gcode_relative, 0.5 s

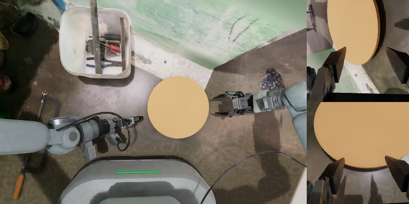R 278 -331 105, -11 63 -77, 99 17 0, 63. L 226 12 126, 14 -74 -66, -12 65 -75, 60. Camera 296 1 879, -1 -8 -100, 1 -100 8

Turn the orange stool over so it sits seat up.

M2
